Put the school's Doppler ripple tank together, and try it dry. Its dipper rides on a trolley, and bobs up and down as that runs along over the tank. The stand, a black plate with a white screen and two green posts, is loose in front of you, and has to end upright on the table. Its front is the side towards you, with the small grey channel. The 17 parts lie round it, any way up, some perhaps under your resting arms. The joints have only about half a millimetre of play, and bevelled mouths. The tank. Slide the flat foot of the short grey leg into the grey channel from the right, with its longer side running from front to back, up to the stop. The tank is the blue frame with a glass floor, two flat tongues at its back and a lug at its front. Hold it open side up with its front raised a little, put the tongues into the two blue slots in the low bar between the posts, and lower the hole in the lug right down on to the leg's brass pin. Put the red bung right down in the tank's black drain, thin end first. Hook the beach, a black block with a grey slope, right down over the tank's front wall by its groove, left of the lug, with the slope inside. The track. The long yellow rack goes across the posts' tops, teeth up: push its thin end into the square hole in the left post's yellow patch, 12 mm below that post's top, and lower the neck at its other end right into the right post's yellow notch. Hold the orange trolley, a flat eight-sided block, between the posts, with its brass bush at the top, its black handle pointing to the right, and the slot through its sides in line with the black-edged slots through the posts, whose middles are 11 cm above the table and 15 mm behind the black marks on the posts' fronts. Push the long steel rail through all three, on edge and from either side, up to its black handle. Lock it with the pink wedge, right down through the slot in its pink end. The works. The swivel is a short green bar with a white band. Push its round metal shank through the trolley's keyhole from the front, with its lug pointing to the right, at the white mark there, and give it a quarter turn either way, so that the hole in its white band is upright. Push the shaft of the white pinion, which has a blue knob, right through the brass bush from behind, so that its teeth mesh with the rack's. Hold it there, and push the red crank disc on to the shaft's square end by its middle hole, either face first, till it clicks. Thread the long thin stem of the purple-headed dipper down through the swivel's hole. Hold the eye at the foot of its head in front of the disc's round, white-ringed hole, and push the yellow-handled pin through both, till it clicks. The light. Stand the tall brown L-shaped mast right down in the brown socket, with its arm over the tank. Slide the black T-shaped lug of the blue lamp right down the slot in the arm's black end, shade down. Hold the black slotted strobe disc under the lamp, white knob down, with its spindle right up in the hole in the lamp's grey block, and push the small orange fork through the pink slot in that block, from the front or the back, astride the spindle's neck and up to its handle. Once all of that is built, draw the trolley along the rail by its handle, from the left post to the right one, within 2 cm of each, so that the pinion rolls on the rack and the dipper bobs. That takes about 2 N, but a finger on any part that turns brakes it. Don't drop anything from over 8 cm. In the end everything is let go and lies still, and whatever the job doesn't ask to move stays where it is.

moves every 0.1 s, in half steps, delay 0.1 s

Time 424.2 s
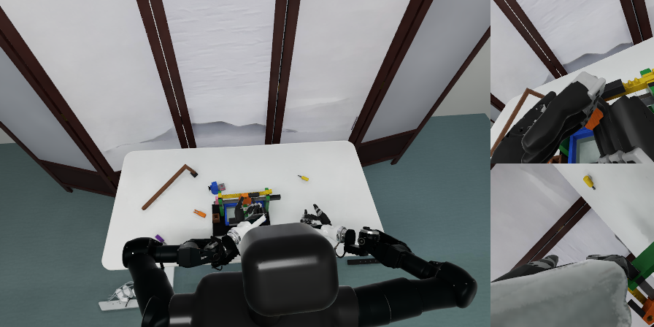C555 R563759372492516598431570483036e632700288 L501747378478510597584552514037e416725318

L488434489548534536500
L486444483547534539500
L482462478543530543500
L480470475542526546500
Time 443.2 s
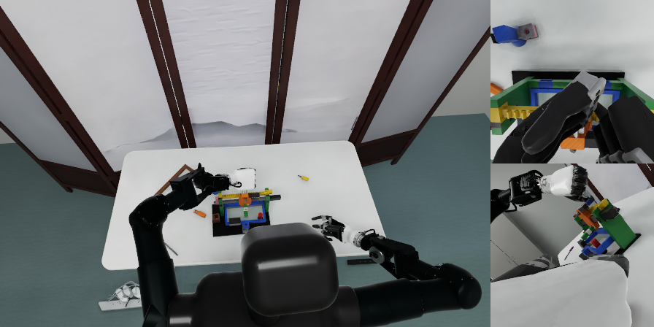C555 R565765360402496519512564576053e632698287 L498759398493598518599505509015e433687331

R500510503539460466500
R499512506537458467500
R499512506537458467500
R501512507537456467500
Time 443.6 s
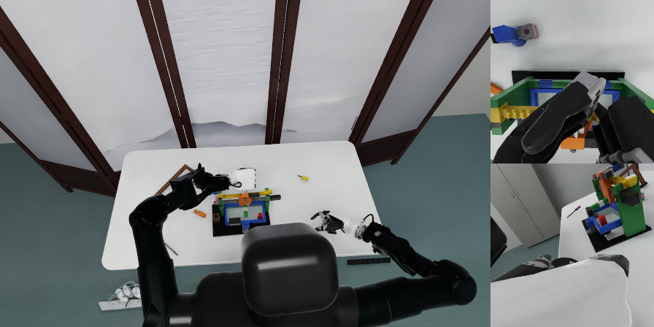C555 R566769360403522489498537593053e632699290 L498759398493598518599505509015e433687331

R498514507536454468500
R498514510536454468500
R498516510536454468500
R497516513533452468500
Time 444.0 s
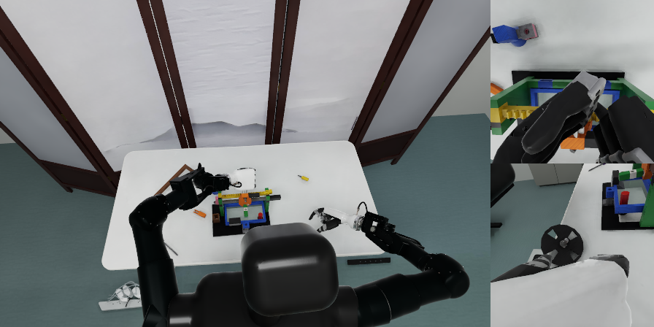C555 R567773360420551468472516595053e630701295 L498759398493598518599505509015e433687331

R497518515532452469500
R493522513525458474500
R489530509521466478500
R487526503511480488500
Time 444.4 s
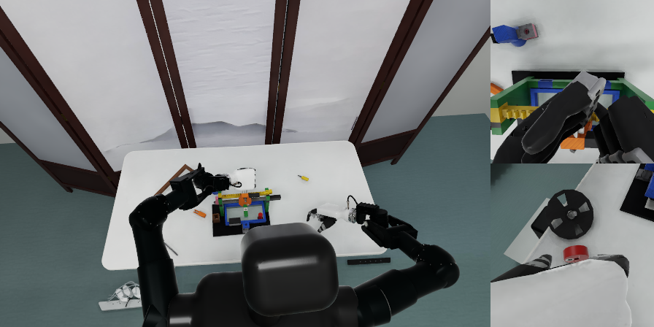C555 R567779361447574459445507583053e628703301 L498759398493598518599505509015e433687331

R486518499504494499500
R492516496
R495516494
R496508495
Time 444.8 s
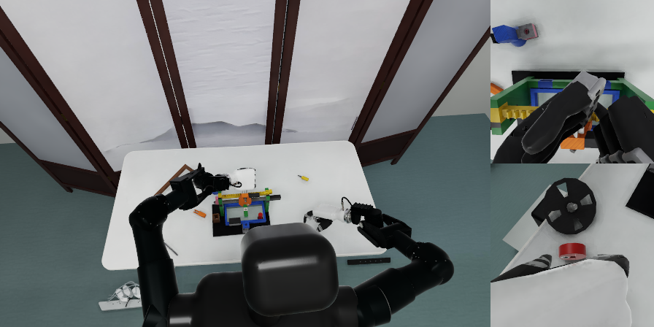C555 R565782361451577459440505580053e627705303 L498759398493598518599505509015e433687331

R499504498
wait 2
R495516494
R490526490499498498500
R488528489
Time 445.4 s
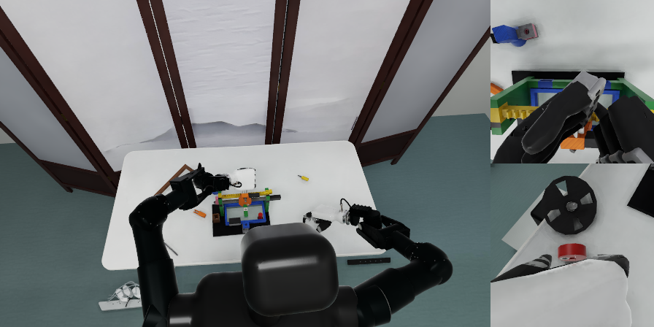C555 R564785361452577459440505580053e626706303 L498759398493598518599505509015e433687331

R492516496
R495514494
R495514494
R495516494
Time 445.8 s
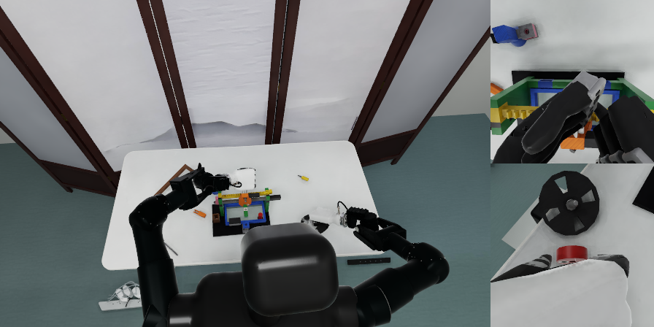C555 R563788359452577458440506580053e626708304 L498759398493598518599505509015e433687331

R493514495
R495512497
R496512495
R496512495
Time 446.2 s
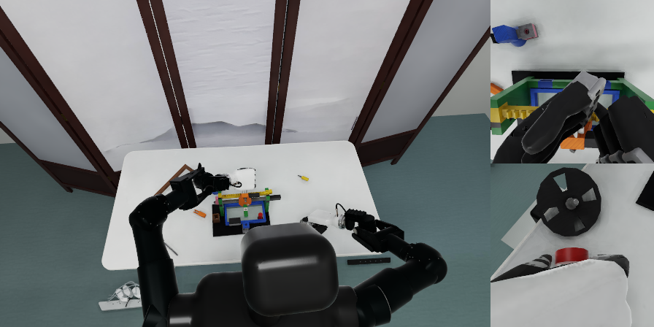C555 R562790359452577458440506579053e625709304 L498759398493598518599505509015e433687331

R497508497
R499504498
hold
hold
R500502500500500500460
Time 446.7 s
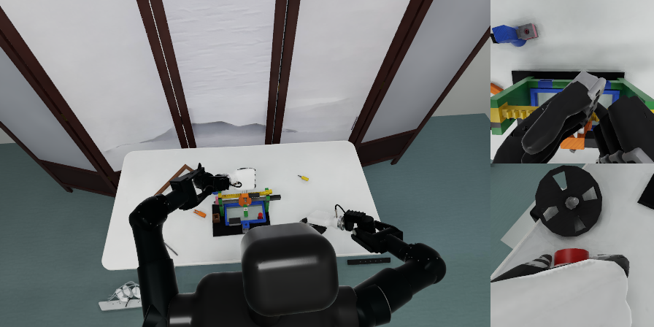C555 R562792358452577458440506579053e625710304 L498759398493598518599505509015e433687331

R500502500502500499460
R500500500500500500463
R502500499500500500463
R502500499500500500463
